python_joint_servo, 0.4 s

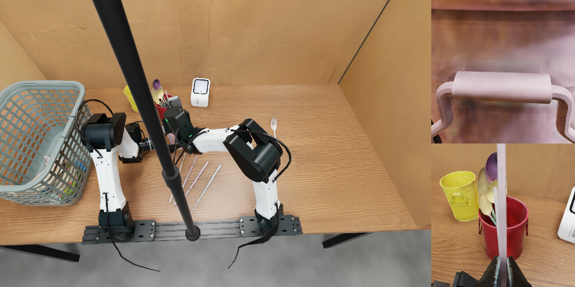R joints 48 109 64 24 26 10, 413 95 180, 88 34 -33, 35 -94 -2, 4. L joints 1 133 45 62 70 25, 390 99 35, 32 -93 -14, -94 -33 2, 88. Camera -181 -49 852, 55 -3 -84, -4 -100 1
right.servo_j([0.840, 1.895, 1.125, 0.410, 0.445, 0.176])
right.gripper.move(0.004)
left.servo_j([0.011, 2.314, 0.788, 1.078, 1.222, 0.437])
left.gripper.move(0.088)

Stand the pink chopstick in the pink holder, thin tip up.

right.servo_j([0.841, 1.922, 1.090, 0.429, 0.441, 0.164])
right.gripper.move(0.000)
left.gripper.move(0.082)
